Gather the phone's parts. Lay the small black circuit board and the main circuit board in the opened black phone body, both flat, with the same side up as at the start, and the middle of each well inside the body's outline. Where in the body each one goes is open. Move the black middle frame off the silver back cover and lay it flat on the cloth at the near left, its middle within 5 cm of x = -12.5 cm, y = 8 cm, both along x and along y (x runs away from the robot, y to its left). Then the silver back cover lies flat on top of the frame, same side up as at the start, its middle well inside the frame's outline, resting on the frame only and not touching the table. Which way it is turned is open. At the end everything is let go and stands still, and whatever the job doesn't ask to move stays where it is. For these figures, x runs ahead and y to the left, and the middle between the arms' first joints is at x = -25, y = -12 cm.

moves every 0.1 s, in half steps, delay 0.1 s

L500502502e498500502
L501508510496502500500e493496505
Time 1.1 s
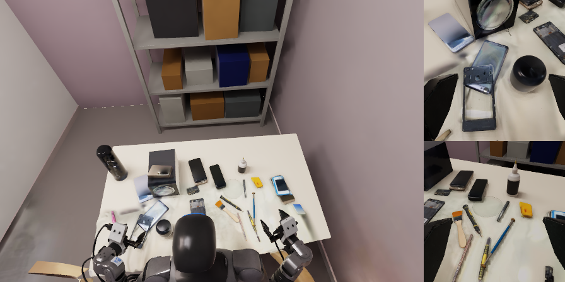C555 R550736325454525585589505546082e542744259 L417740315532558575593495464082e420740255

L502516522494504499500e487492511
L503526534488506499500e480486518
L504538541484506499500e476482522
L504550543478506500500e474478526
L505564539474504502500e473476528
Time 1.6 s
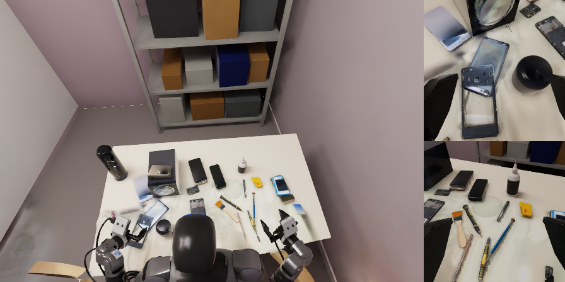C555 R550736325454525585589505546082e542744259 L417746321534564569592492462082e417737258

L503572534469502505500e473474530
L498580524465498509500e475472530
L491584513463496515500e475470530
L482584500462492519500e479470528
L475578490464492521500e482470524
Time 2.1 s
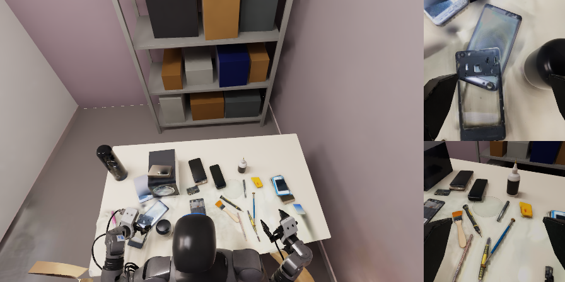C555 R550736325454525585589505546082e542744259 L416762326529581550593489465082e411731264

L470566481468490521500e486474521
L468554479474492522500e488478517
L469538483480494518500e493482513
L477520492489496513500e495486510
L488506501497498508500e497494506
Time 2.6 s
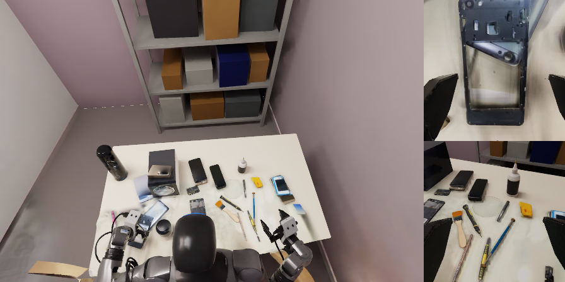C555 R550736325454525585589505546082e542744259 L410775321514594531596496472082e408726268

L495496506
L495492508
L497492508
L497492510
L497492508
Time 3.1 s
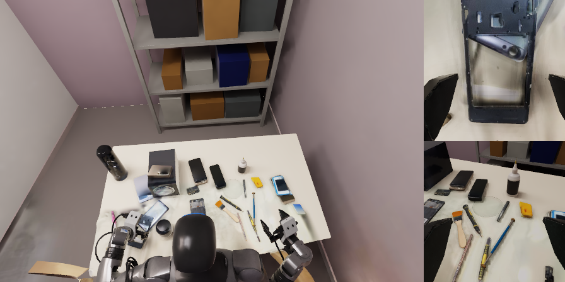C555 R550736325454525585589505546082e542744259 L410776321512595530596497472082e408726268

L497494506
L498496504
hold
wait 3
L500508504
L499516508
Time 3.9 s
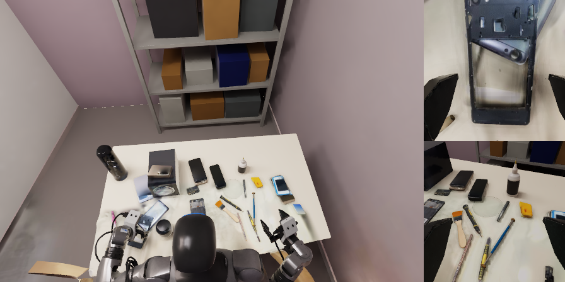C555 R550736325454525585589505546082e542744259 L409775322511594531596498472082e408726269

L499516506
L500520500
L500522498
L500524498
L498522498
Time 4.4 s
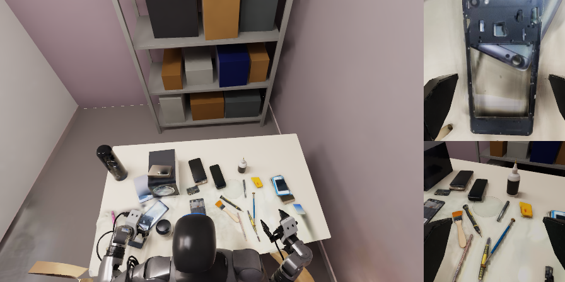C555 R550736325454525585589505546082e542744259 L410778323511594531596498472082e408727270

L500520498
L500518500
L500514500
L500512498
L500508498
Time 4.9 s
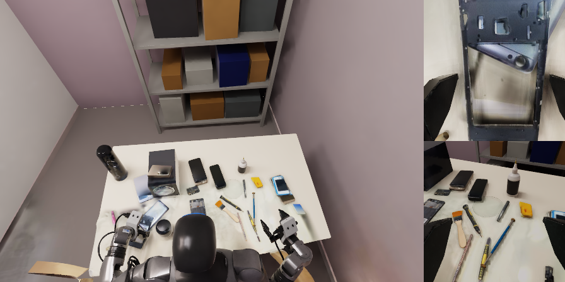C555 R550736325454525585589505546082e542744259 L409782323511594531596498472082e409728270

L502506498
L500504498498500500460
L500502498498500500460
L500504498498500500460
L500504496498500500460
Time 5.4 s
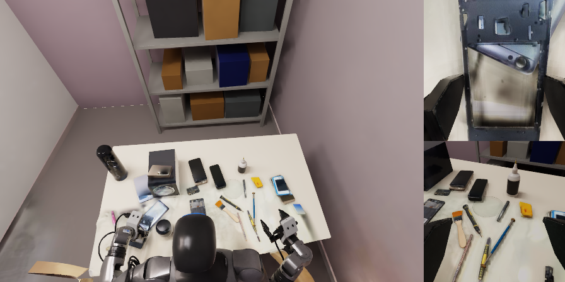C555 R550736325454525585589505546082e542744259 L409782323511594531596498472068e409728270

L500502496498500500460
L500502496498500500460
L503490494
L505480492
L507468491
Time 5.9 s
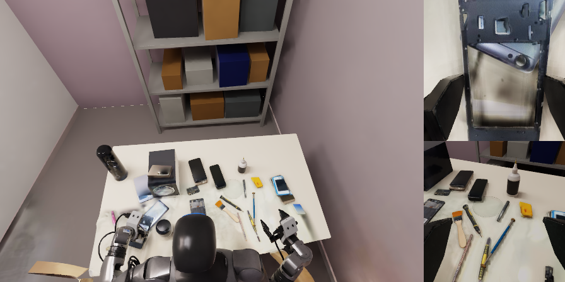C555 R550736325454525585589505546082e542744259 L409782322511595530596498472068e409728270

L506472501
L504482504
L501490506
L502492504
L501494506
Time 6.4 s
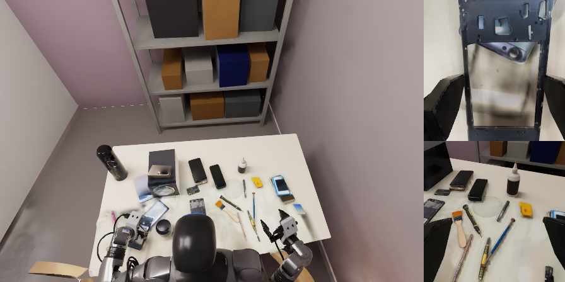C555 R550736325454525585589505546082e542744259 L410779321511595529596498472068e408727269

L501494506
L502496504
L502496504
L500498504
hold
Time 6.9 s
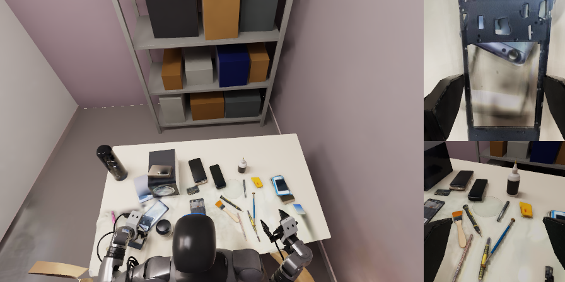C555 R550736325454525585589505546082e542744259 L410778322511595530596498472068e408727269

hold
hold
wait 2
L495500488500512500490
L488500477500524502490
L484498478502528502490
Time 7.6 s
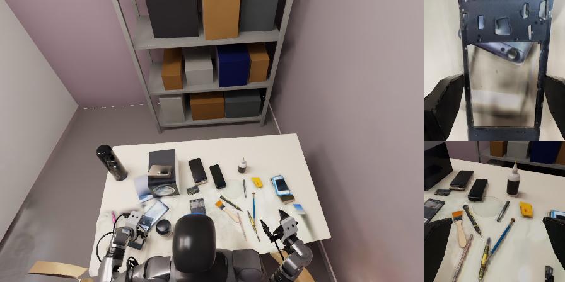C555 R550736325454525585589505546082e542744259 L410778320512595529595497469068e408726268

L487496487506532503490
L488496483504536502490
L491496487504528502490
L493496487504530502490
L494498479504534502490
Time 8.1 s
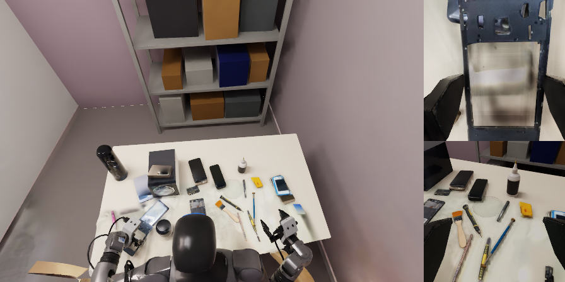C555 R550736325454525585589505546082e542744259 L408778315519595526584498446068e407718263

L495500471502542504490
L498496476504544502490
L502496478502544502490
L504498474502544502490
L506500474500544504490
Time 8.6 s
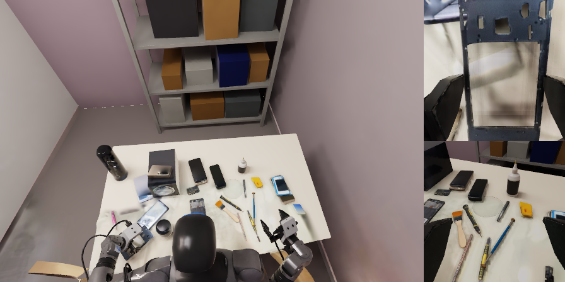C555 R550736325454525585589505546082e542744259 L408778310524595521566500425068e407715260

L510500475502544504490
L514502475500544504490
L516500475500544502490
L520502476498542502490
L522502478500542502490
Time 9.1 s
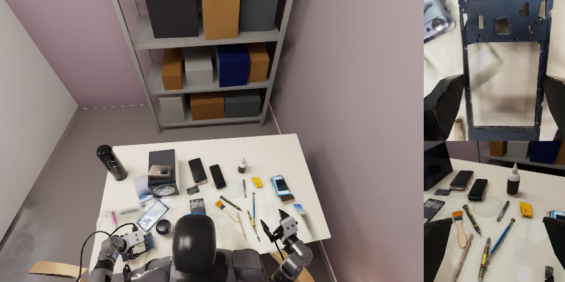C555 R550736325454525585589505546082e542744259 L411778306528595513537502407068e407713259

L526504480500542502490
L532504481498544502490
L534504483496542502490
L536504483496540502490
L529504487496528500490
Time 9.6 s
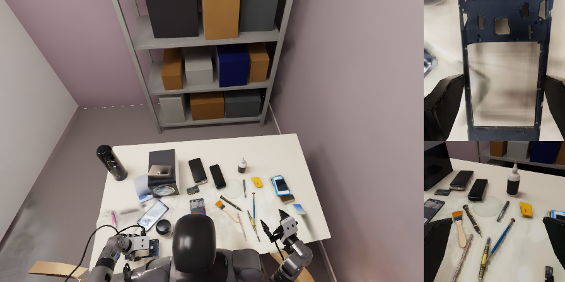C555 R550736325454525585589505546082e542744259 L417778304528596504506502400068e407712261

L529504493498526500490
L531504495498526500490
L533506495498528500490
L527516494498520500490
L521524494498512500490
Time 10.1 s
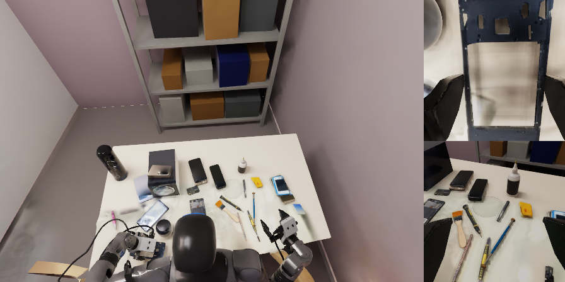C555 R550736325454525585589505546082e542744259 L423778304527596498484502401068e406710265

L515530489496508500490
L509524487494504499490
L503520484494500499490
L499520486
L499516490
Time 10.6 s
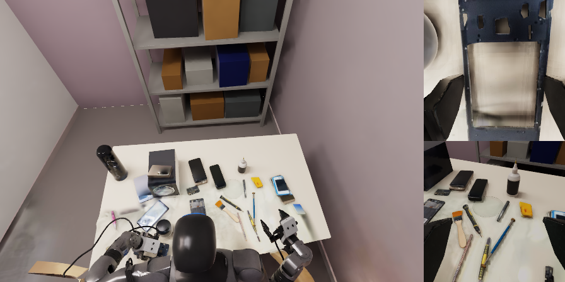C555 R550736325454525585589505546082e542744259 L426781304527596496478502403068e406711268

L499512492
L501508490496498500515
L501506494498498498515
L501504494498498498513
L501504494
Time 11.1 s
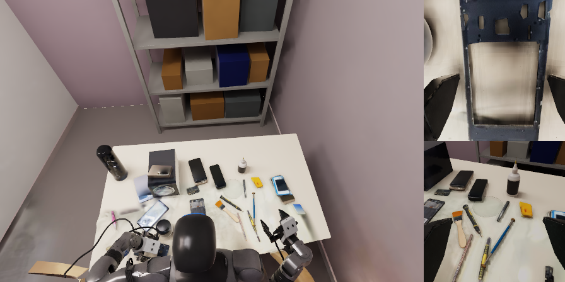C555 R550736325454525585589505546082e542744259 L426783304527596496478502402079e406712268

L503504494
L500502496
hold
L500488500
L500476502
